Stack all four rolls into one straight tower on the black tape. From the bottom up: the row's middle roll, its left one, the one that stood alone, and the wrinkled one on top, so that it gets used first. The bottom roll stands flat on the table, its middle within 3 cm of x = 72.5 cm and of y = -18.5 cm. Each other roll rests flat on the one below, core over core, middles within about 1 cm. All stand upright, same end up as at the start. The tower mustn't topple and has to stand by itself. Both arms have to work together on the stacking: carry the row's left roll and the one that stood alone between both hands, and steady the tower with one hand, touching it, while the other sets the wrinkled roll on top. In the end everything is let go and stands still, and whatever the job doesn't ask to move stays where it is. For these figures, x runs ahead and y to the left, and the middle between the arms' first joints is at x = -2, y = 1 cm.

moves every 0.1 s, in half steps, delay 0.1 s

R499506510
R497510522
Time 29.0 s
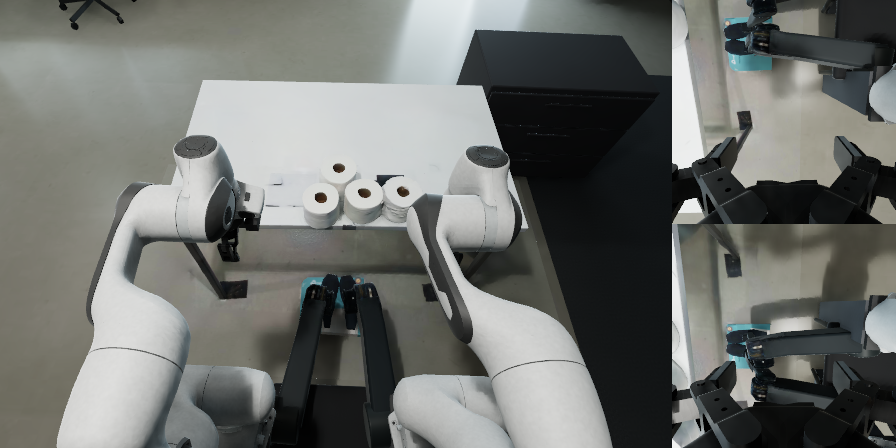C557 R569699355503600498499498400085e565636237 L448699362501600501496501400085e441637241

R495524548
R493538571
R493542571
R491548581494502500495
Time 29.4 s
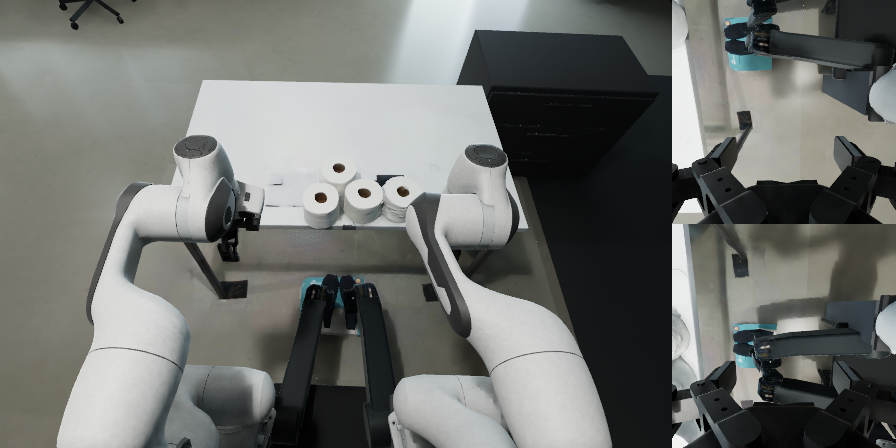C557 R569701360503600501499501400085e566635240 L448699362501600501496501400085e441637241

R488548589494502502495
R486548595494502502495
R487538577494504502500
R485540579494504502500
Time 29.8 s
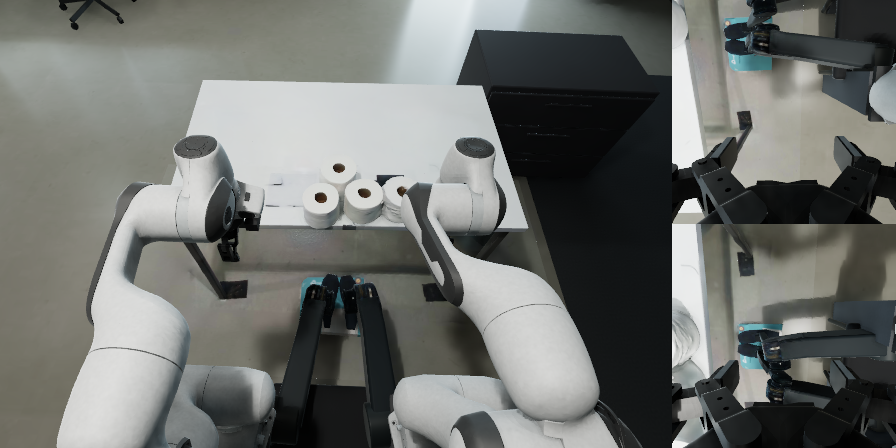C557 R569707371503600501499501400080e566631251 L448699362501600501496501400085e441637241

R483540583496504502500
R482544591
R483538575
R483542579496504502495
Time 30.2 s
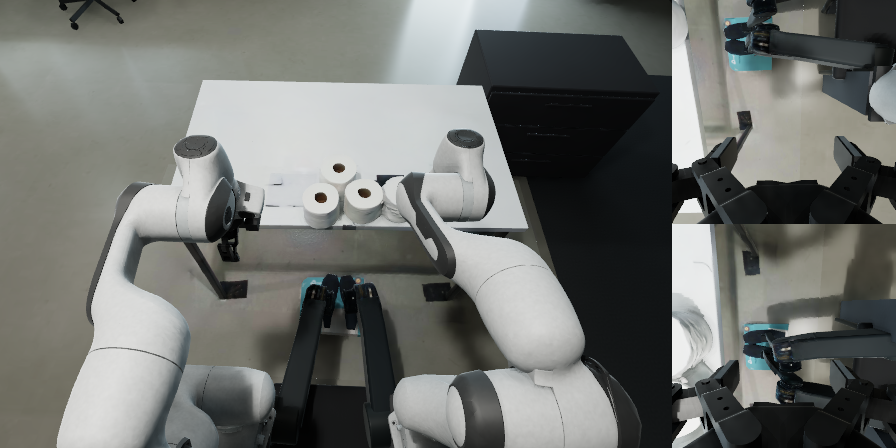C557 R568712382503600501499501400080e566628263 L448699362501600501496501400085e441637241

R484544585496504502495
R482546593496504502495
R485540577496504502500
R485542581496504502500
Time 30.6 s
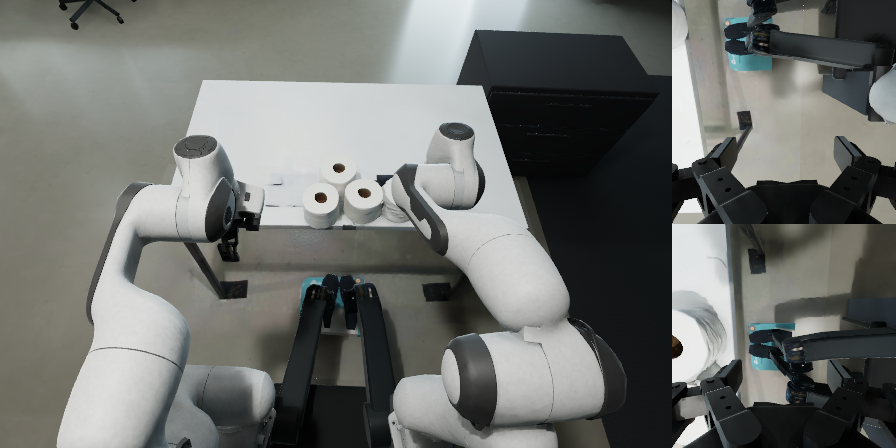C557 R567717392502600501498501400075e566628274 L448699362501600501496501400085e441637241

R486546585
R484548593
R485542577
R485544581496504502494
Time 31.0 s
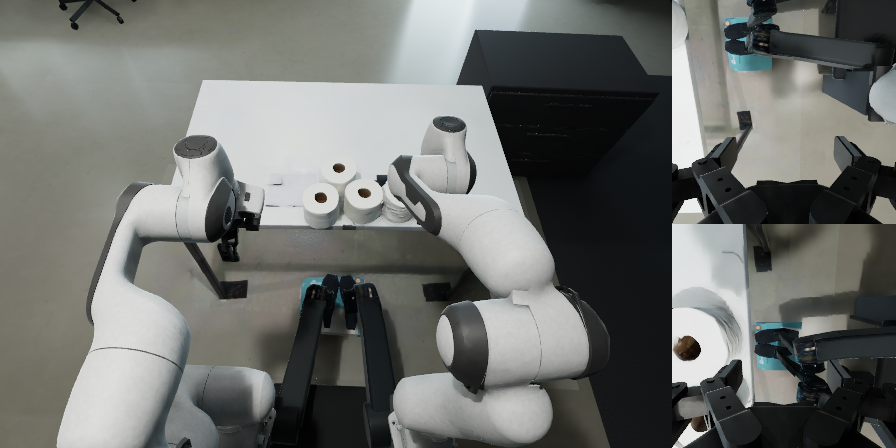C557 R567722403502600501498501400075e567628286 L448699362501600501496501400085e441637241

R486546587496504502494
R484546591498504502495
R485542579
R485542573
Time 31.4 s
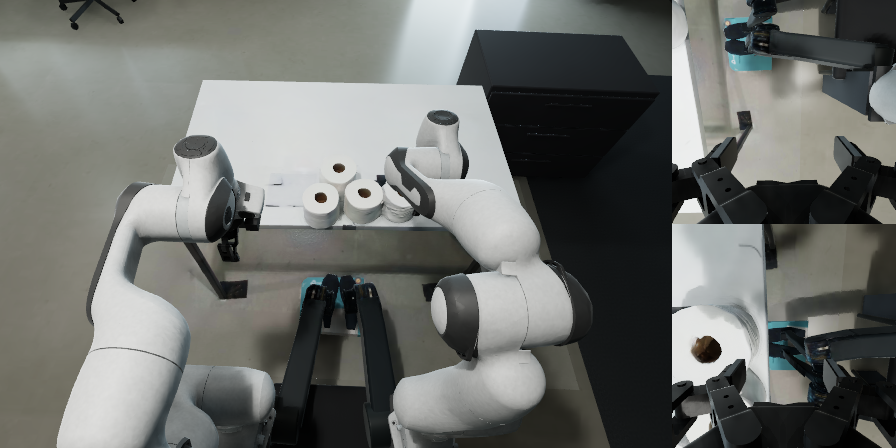C557 R566728413501600501497501400069e567631297 L448699362501600501496501400085e441637241

R486536565
R488532559
R487528551
R489524545
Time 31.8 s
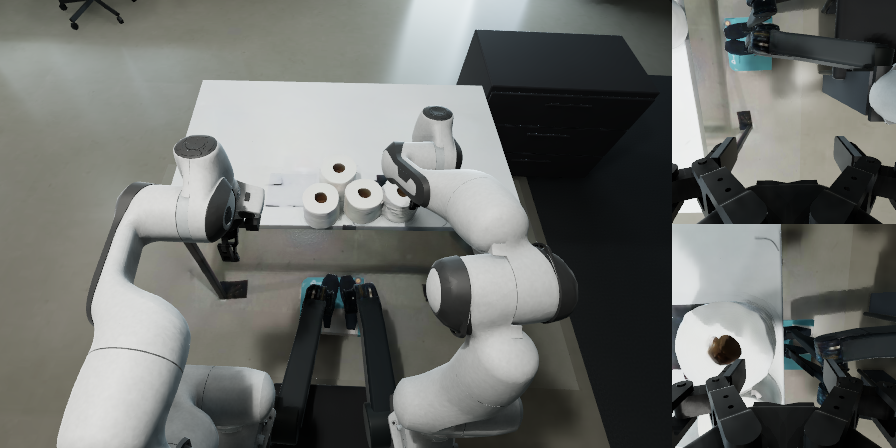C557 R565732421501600501497501400069e567634306 L448699362501600501496501400085e441637241

R490522537
R492518529
R492518525
R492518525
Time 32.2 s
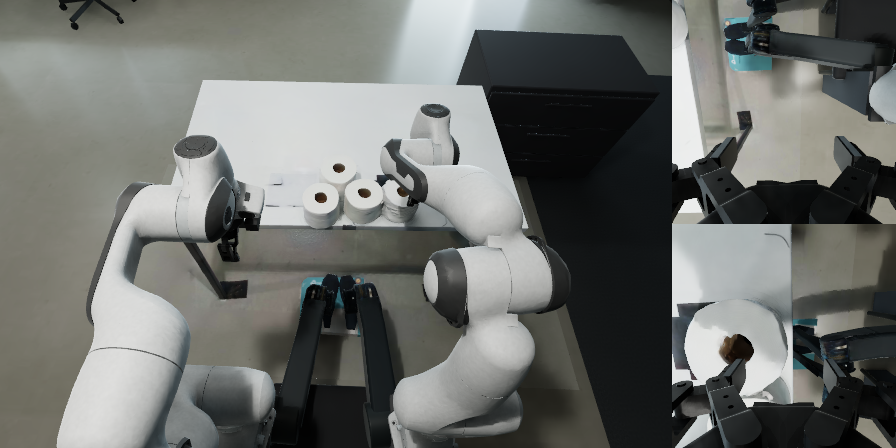C557 R564733425500600501497501400069e567636310 L448699362501600501496501400085e441637241

R492518527
R492520527
R492518525
R493516518
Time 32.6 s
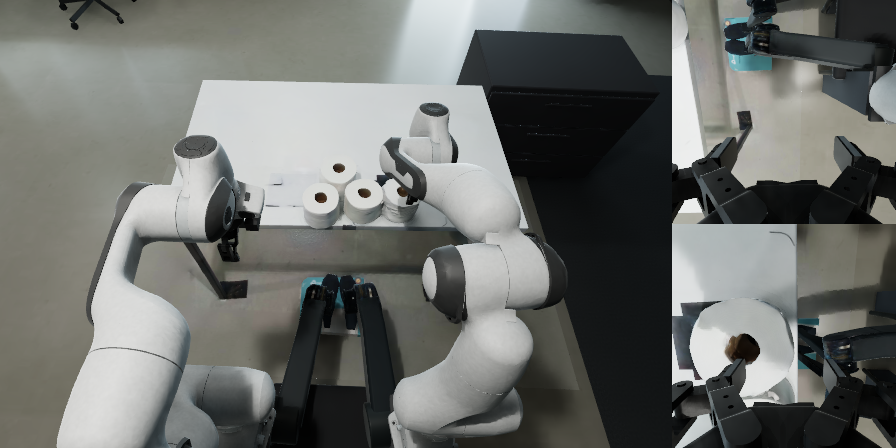C557 R564734428500600501497501400069e567637312 L448699362501600501496501400085e441637241

R493514514
R495512510
R495512508
R495512508
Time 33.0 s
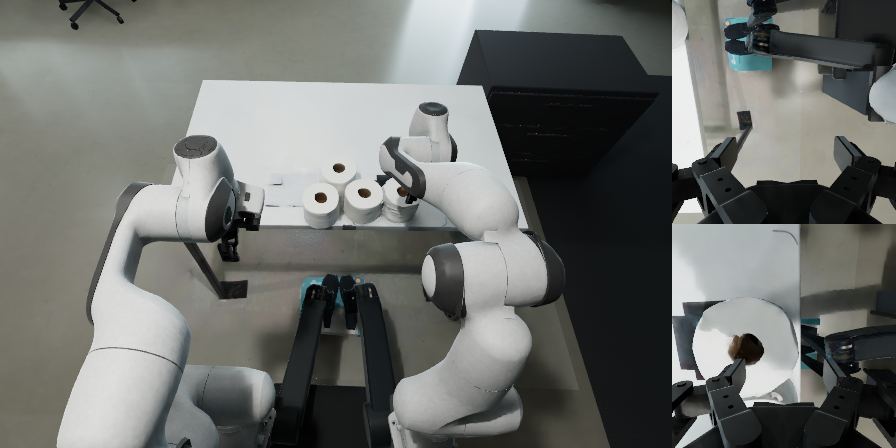C557 R564735429500600501497501400069e567638313 L448699362501600501496501400085e441637241

R494510506
R496508506
R500504502
hold
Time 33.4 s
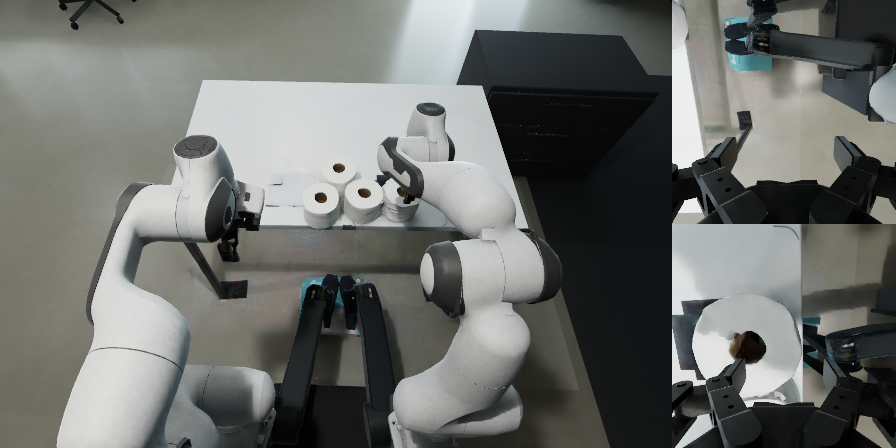C557 R563736430500600500496500400069e567638315 L448699362501600501496501400085e441637241

R504496498
R504496496
R504496496
R504498496
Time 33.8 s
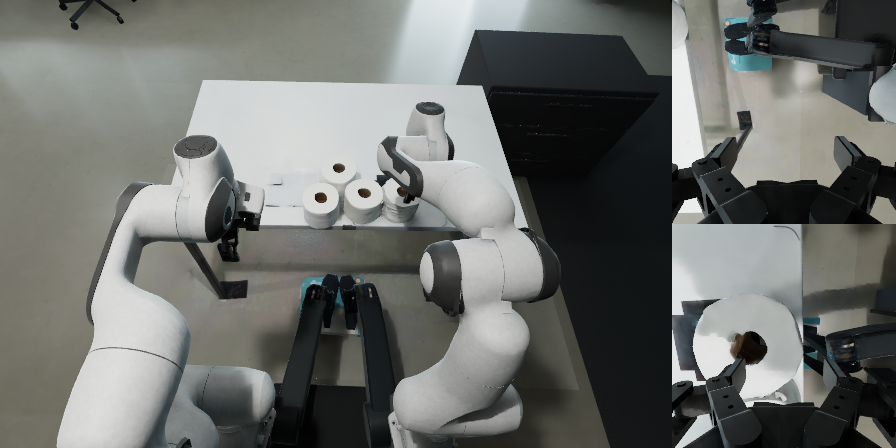C557 R563736430500600500496500400069e567639315 L448699362501600501496501400085e441637241

R502498496
hold
hold
hold
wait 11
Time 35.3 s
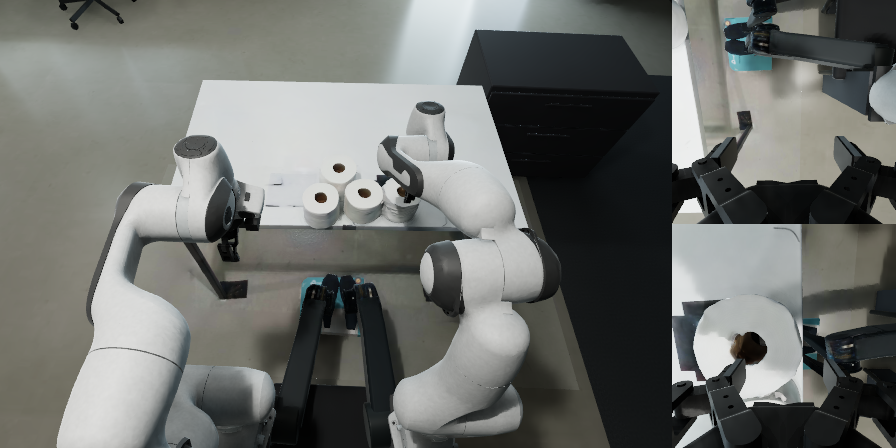C557 R563736430501600500496500400069e567639315 L448699362501600501496501400085e441637241

hold
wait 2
R502508500
R500514502
R500530504
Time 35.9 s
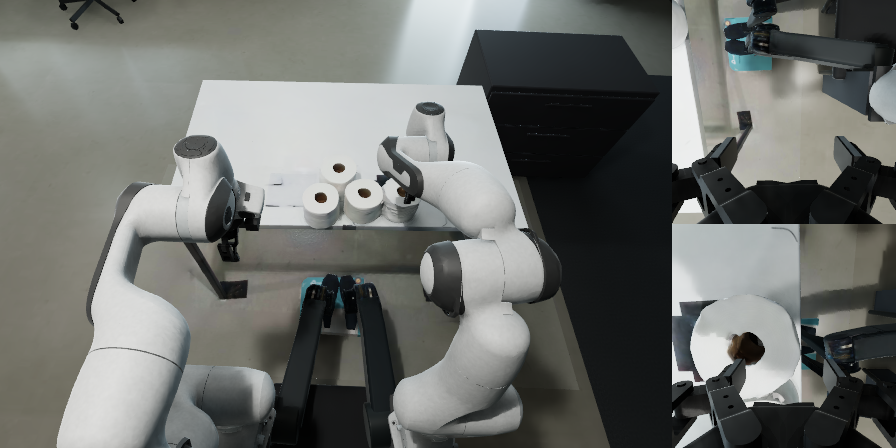C557 R563736429501600499496499400069e567638315 L448699362501600501496501400085e441637241

R500544506
R501562510
R501574512
R501564516
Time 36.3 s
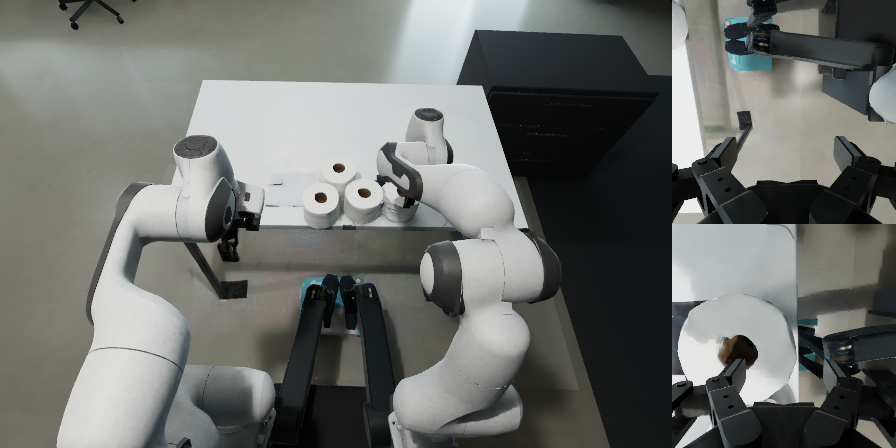C557 R563741428501600499496499400069e567639315 L448699362501600501496501400085e441637241

R501562520
R501554522
R501550522
R501538520
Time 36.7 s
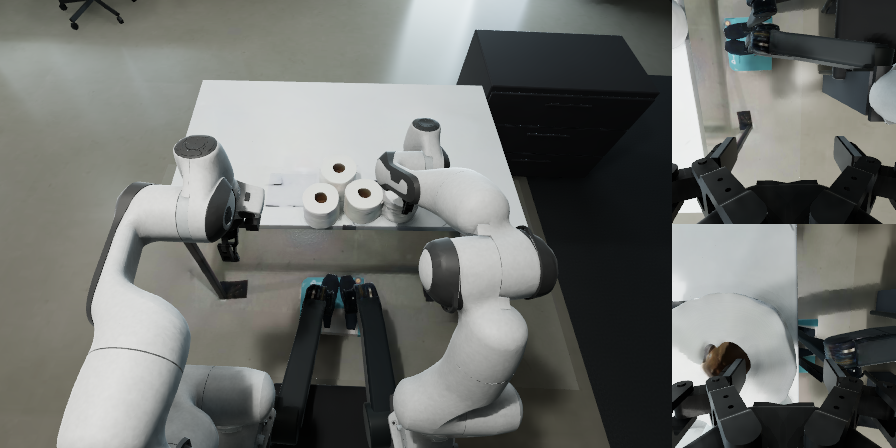C557 R563748427501600499496499400069e567640317 L448699362501600501496501400085e441637241

R501536520
R501532520
R501532520
R503532520
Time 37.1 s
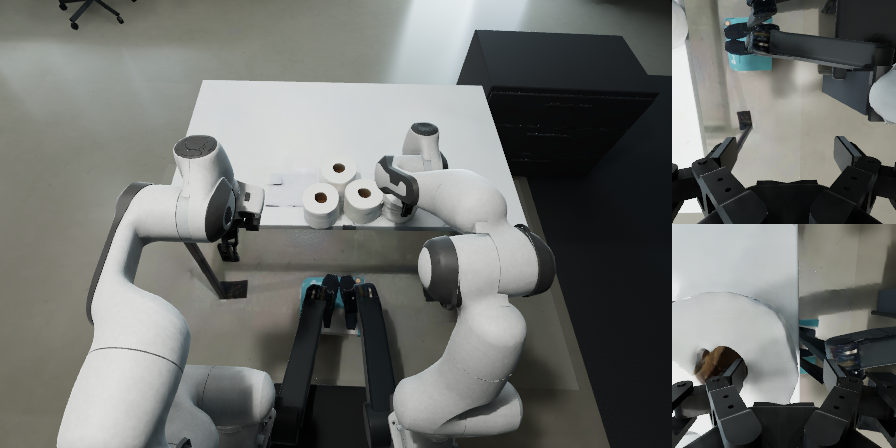C557 R563752427501600499496499400069e567641319 L448699362501600501496501400085e441637241

R503532520
R503532520
R503530520
R501526520
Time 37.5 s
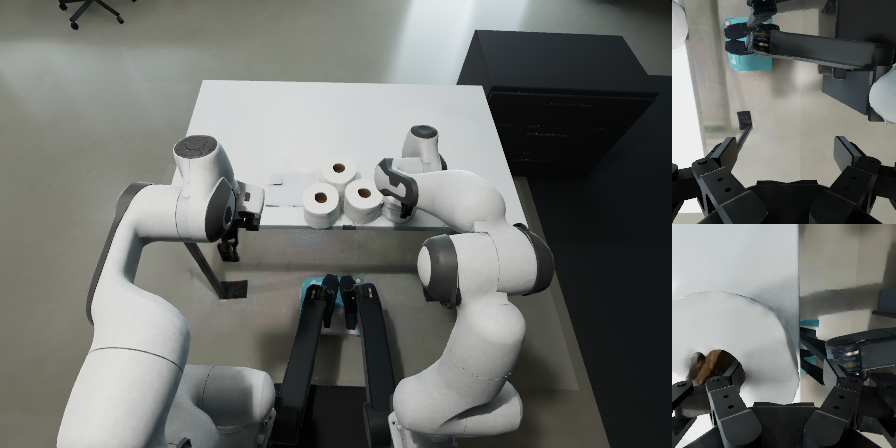C557 R563754427501600499496499400069e567641319 L448699362501600501496501400085e441637241

R501524520
R501520520
R501518520502500502460
R501518520502500502460
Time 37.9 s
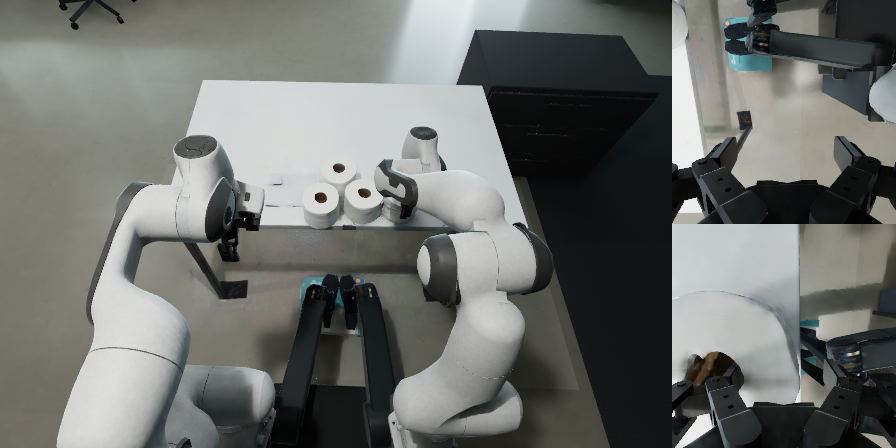C557 R563755427501600499496499400069e567642320 L448699362501600501496501400085e441637241

R501518520502500502460
R501518516502500502460
R501514512500500502463
R501514512500500502469
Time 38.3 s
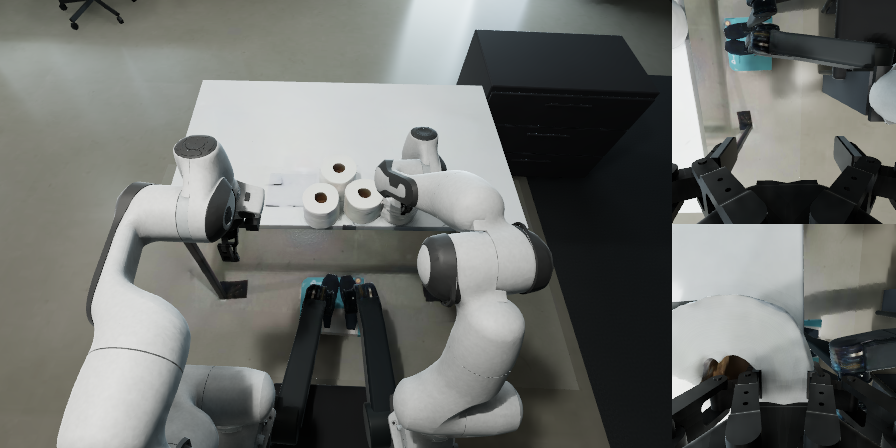C557 R563755428500600500496500400031e567642320 L448699362501600501496501400085e441637241

R501514512500500502469
R501514512500500502469
R501514512
R501514512
R501514512
R501514512
R501514512
R501514512
R501514512
R501514512
R501514510
R499514510
R501514510
R501514510
R501508510
R501504510
R507488512
R515472511
R541456509
R563442508
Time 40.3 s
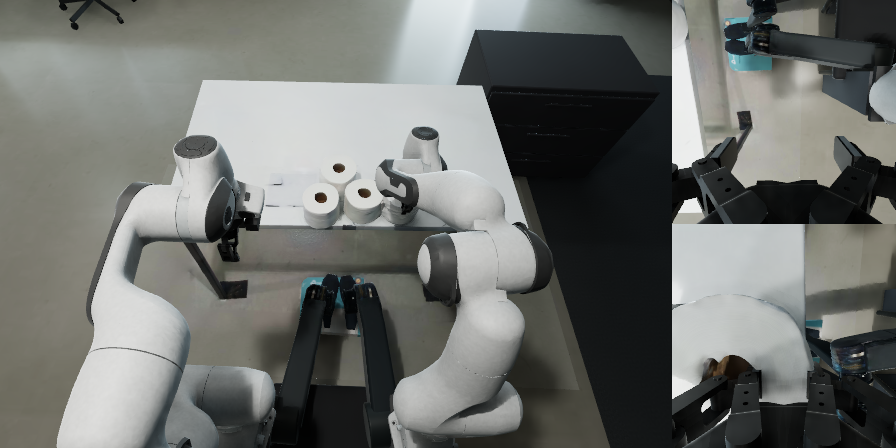C557 R564755429500600500495500400031e568642320 L448699362501600501496501400085e441637241

R582442505
R592446500
R590454496
R586464492
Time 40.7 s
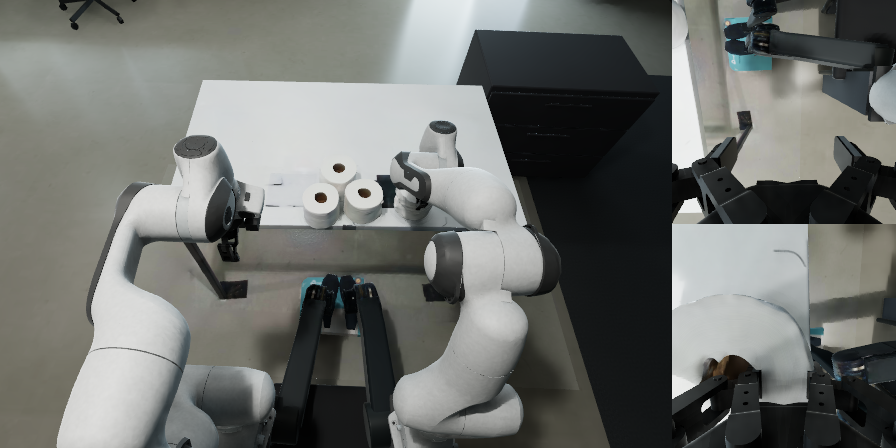C557 R577751431501600500494500400031e571642320 L448699362501600501496501400085e441637241

R582470493
R572476493
R562486496498496504490
R548494499500496504490
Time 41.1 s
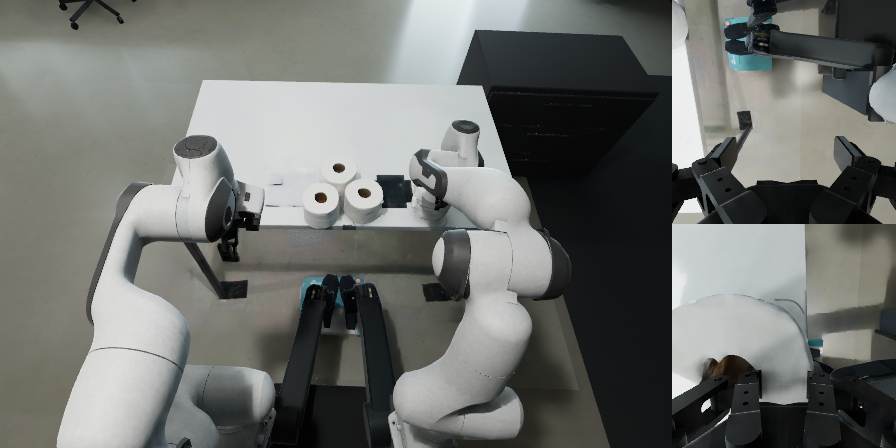C557 R592750430502600500494500400031e574642320 L448699362501600501496501400085e441637241

R536498504500496506490
R520506507500496506490
R509510511500496506490
R501510512502496506490
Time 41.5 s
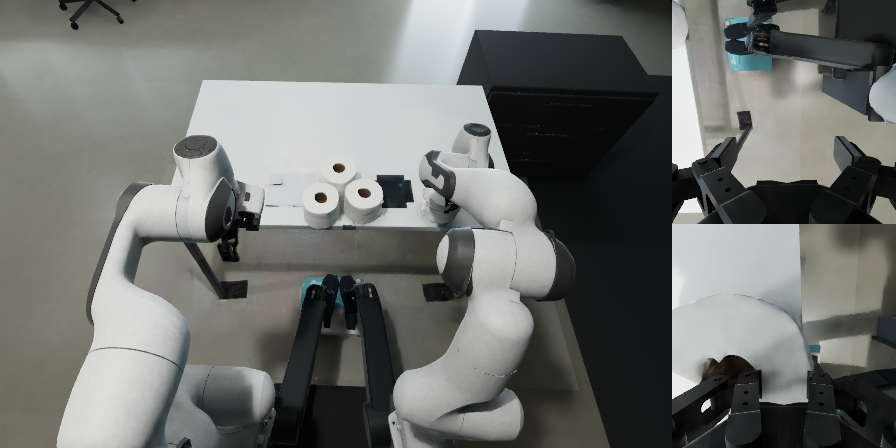C557 R599753428502600499494499400031e576643321 L448699362501600501496501400085e441637241

R497504514502496506490
R495500512504496506490
R495500512504496506490
R495506510502496506490
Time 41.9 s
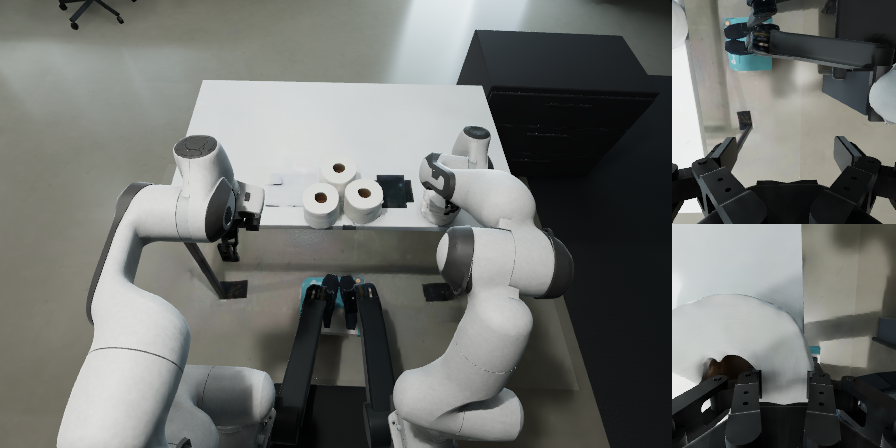C557 R600755429502600499494499400031e577644322 L448699362501600501496501400085e441637241

R495508508502498506490
R492510507502498506490
R492510507502498506490
R492510507502498506490
R492510507502498506490
R492510507502498506490
R492510507502498506490
R492510507502498506490
R492510507502498506490
R492510507
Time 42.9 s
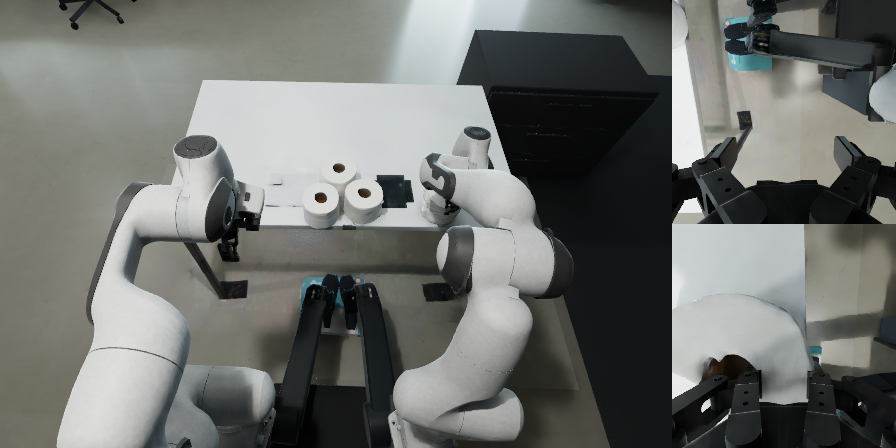C557 R600755429502600499495499400031e577644322 L448699362501600501496501400085e441637241

R492510507500498504530
R492510507500498504530
R492510507500498504530
R492506505500498504523
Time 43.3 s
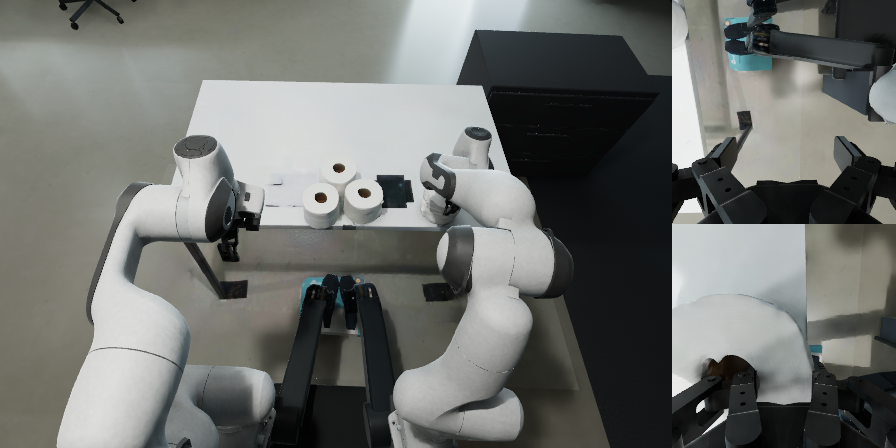C557 R600757429501600500495500400045e577644323 L448699362501600501496501400085e441637241

R496496502500498502510
R498482502
R498478502
R498482500
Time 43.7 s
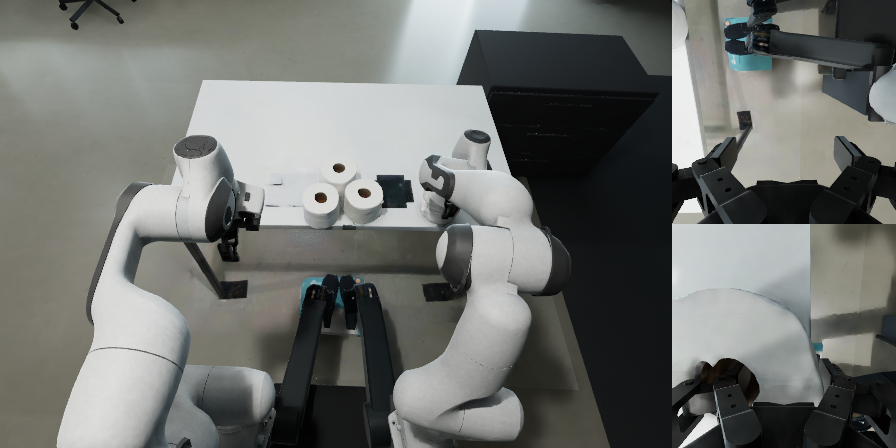C557 R599759430500600500496500400061e577646324 L448699362501600501496501400085e441637241

R498486494
R497490490
R497494490
R499496490
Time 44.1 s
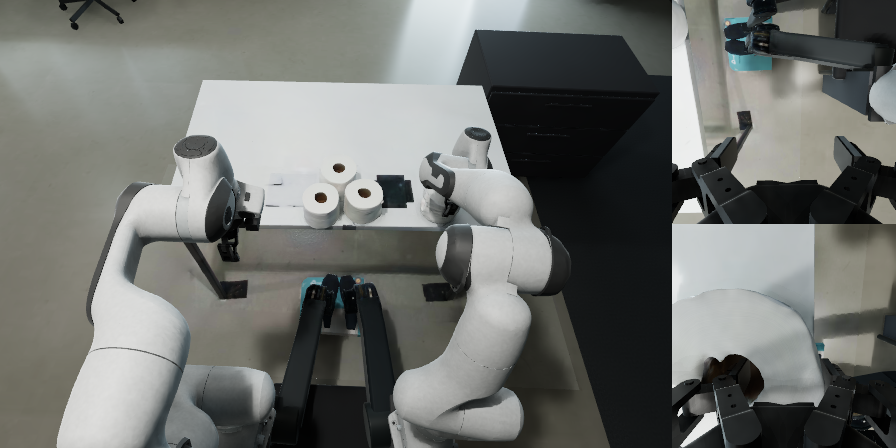C557 R599757431500600500496500400061e577645324 L448699362501600501496501400085e441637241

R499490490
R501482492
R497462490
R495444490
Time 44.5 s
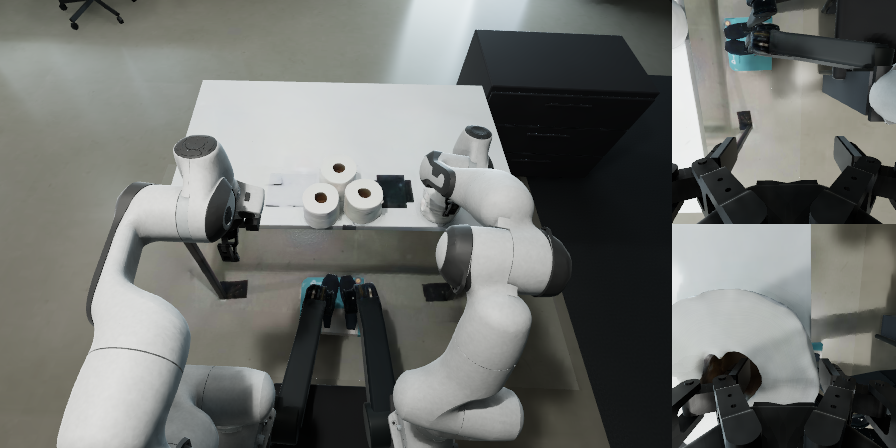C557 R599755430500600500496500400061e576645323 L448699362501600501496501400085e441637241

R478424493
R464410496
R440420500
R424436501
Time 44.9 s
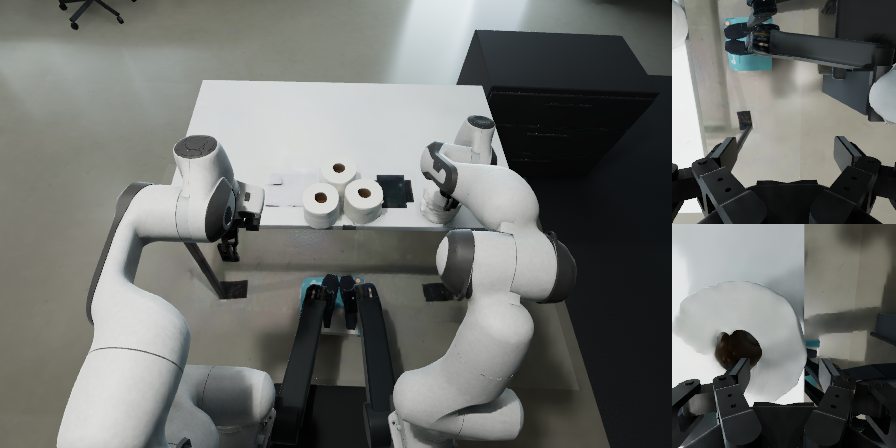C557 R596744429499600500497500400061e575641319 L448699362501600501496501400085e441637241

R420458501
R414480502
R412494502
R410502500500506498500
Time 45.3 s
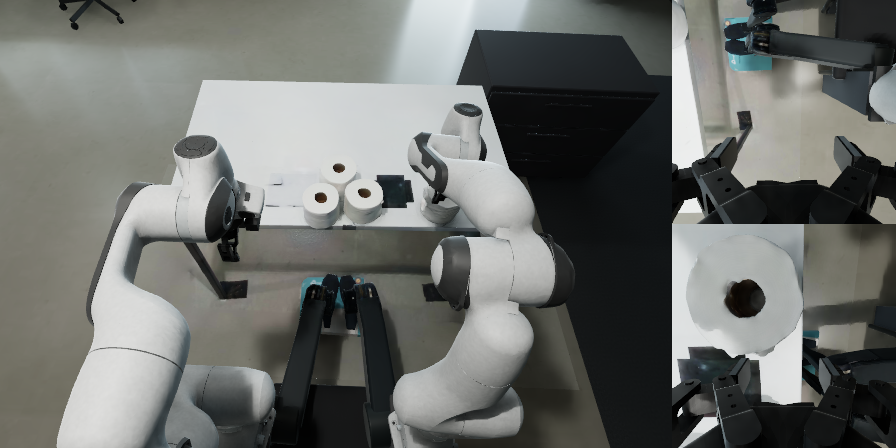C557 R583736430499600500498500400061e571639315 L448699362501600501496501400085e441637241

R408504498500506498500
R407506494500506498500
R409506492500506496500
R437506492500506496500
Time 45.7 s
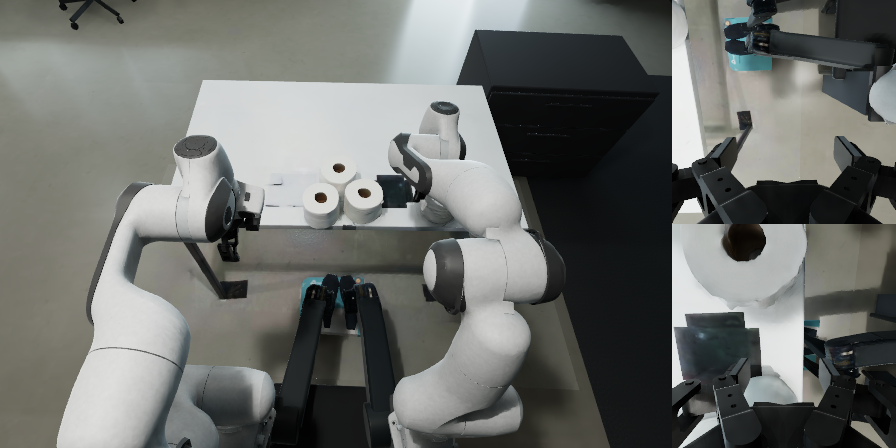C557 R568736430498600500498500400061e568639315 L448699362501600501496501400085e441637241

R437506490500506496500
R435506490500504496500
R423506491500504496500
R441506492502504494500
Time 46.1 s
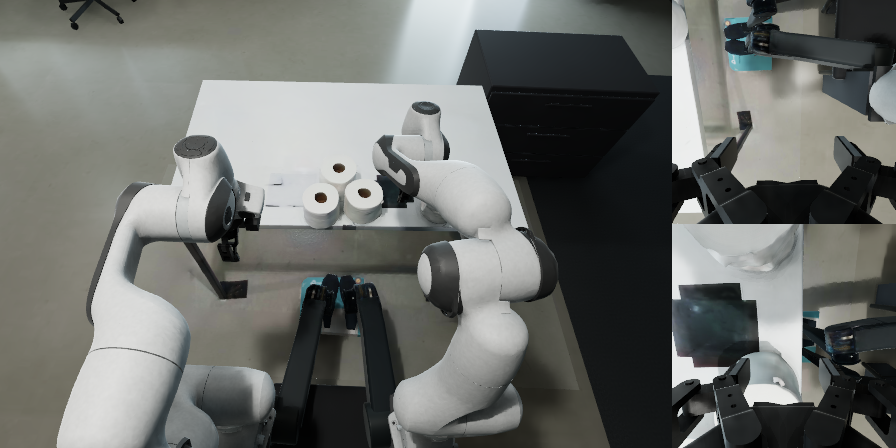C557 R556736430498600499498499400061e565639315 L448699362501600501496501400085e441637241

R435506494502506494500
R434506496502506494500
R430506499502506494500
R444506500502504494500
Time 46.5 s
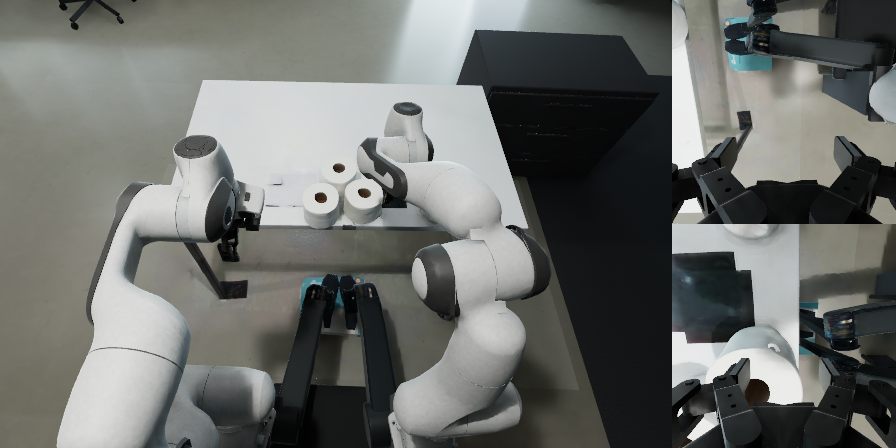C557 R545736428497600499498499400061e563639315 L448699362501600501496501400085e441637241

R452506503501504492505
R462508507501504492505
R469508510501504492500
R473508512501504492500
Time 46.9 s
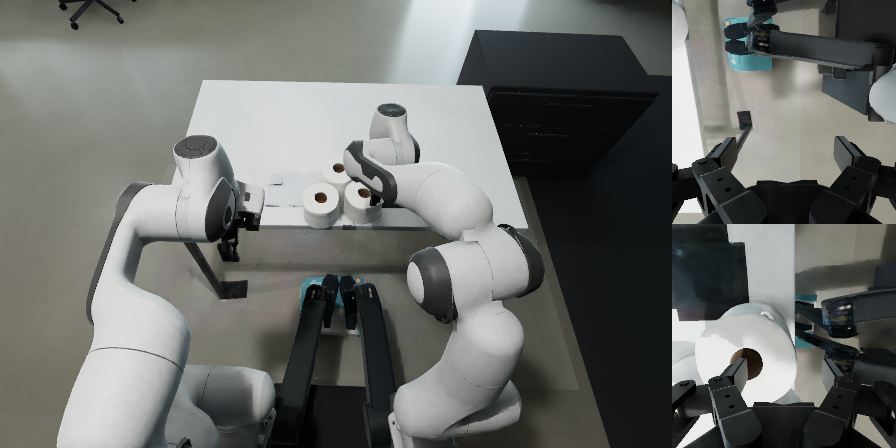C557 R535736427496600499498499400066e561639315 L448699362501600501496501400085e441637241

R477508516501504492500
R483510517501504492500
R485510517501504492500
R487512519501504492500
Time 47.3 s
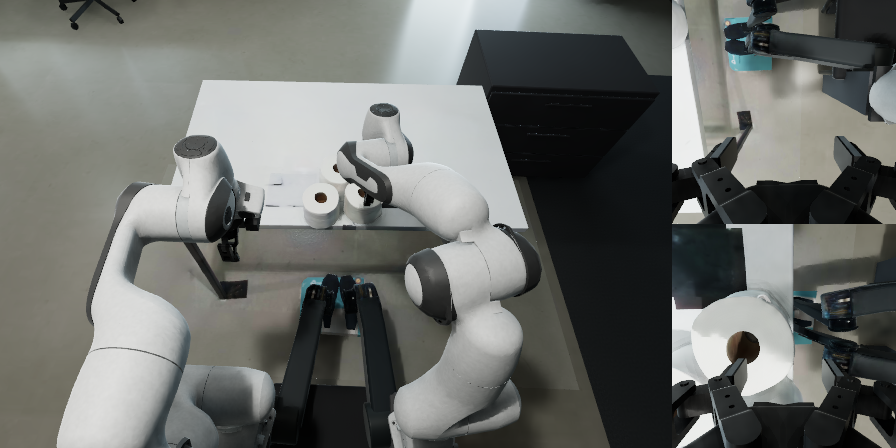C557 R531735426496600499498499400066e560639315 L448699362501600501496501400085e441637241

R487514519501504492500
R487516519501504492500
R491516519501504492500
R497514520501506492500
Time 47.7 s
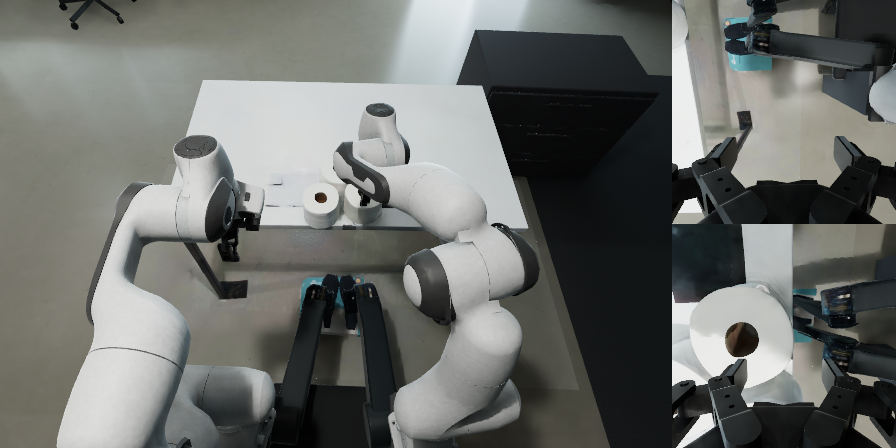C557 R528735426496600499498499400066e559639315 L448699362501600501496501400085e441637241

R501514520501506490500
R505514520501504490500
R505514520501504492500
R503514520501504492500
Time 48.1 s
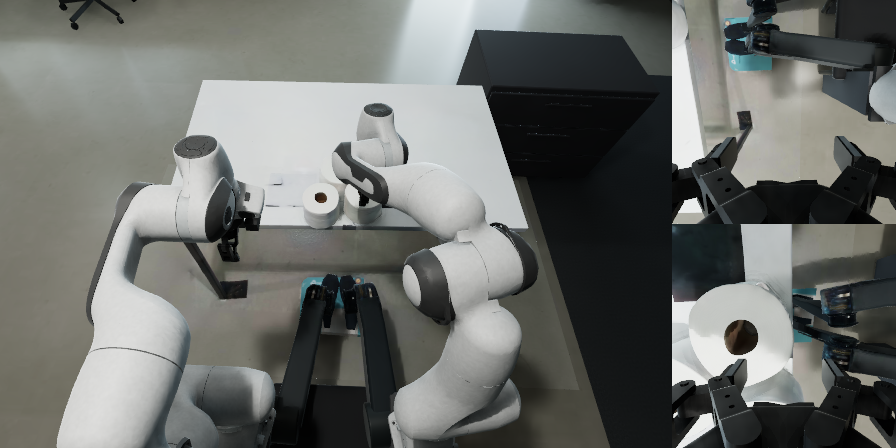C557 R528735426497600499497499400066e559639315 L448699362501600501496501400085e441637241

R503512518502504494500
R501510514
R503504508
R504500504
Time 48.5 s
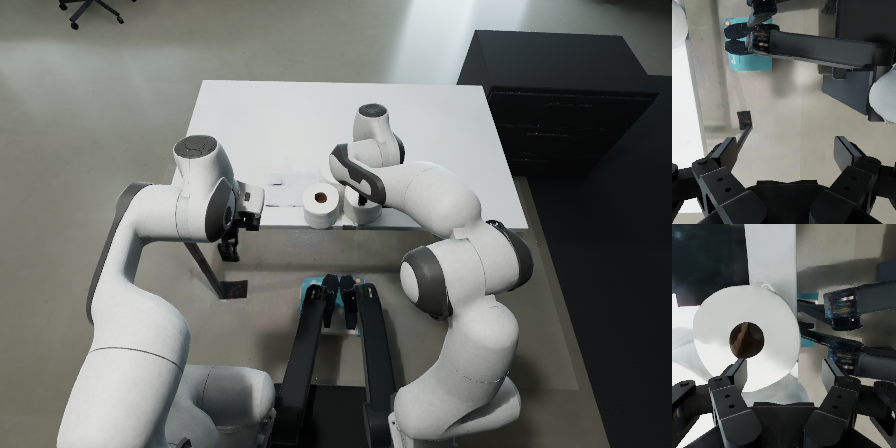C557 R527737428500600500496500400066e558640317 L448699362501600501496501400085e441637241

R506496500
R504496498
R502496496
R500496496
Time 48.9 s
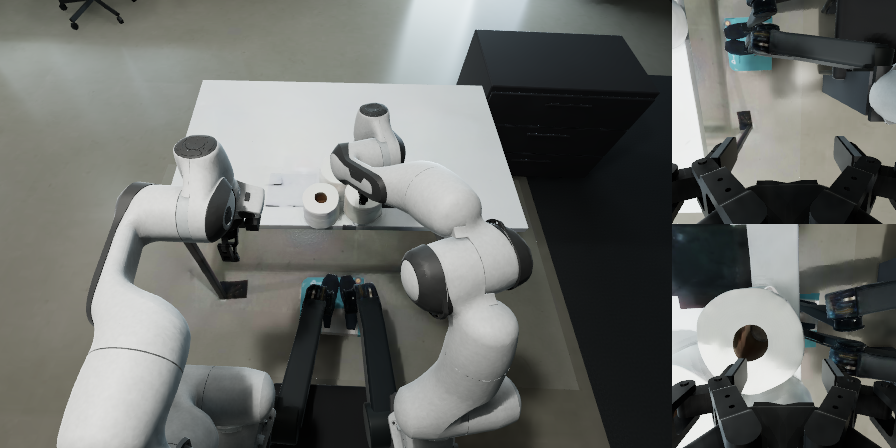C557 R528737429500600500495500400066e559641318 L448699362501600501496501400085e441637241

R500498494
R500498496
R502498496
R502498496
R502498496
R502498496
R502498496
R502498496
R502498496
R502500496
R502500496
R502502496
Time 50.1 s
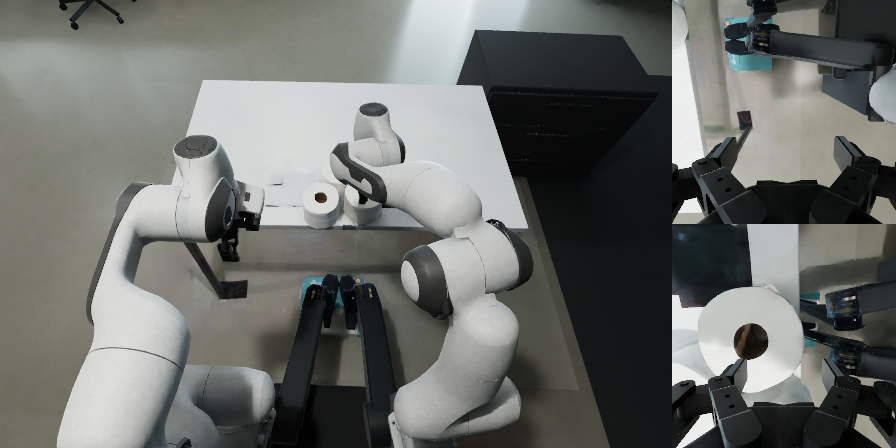C557 R528737429500600500495500400066e559641318 L448699362501600501496501400085e441637241

hold
hold
hold
hold
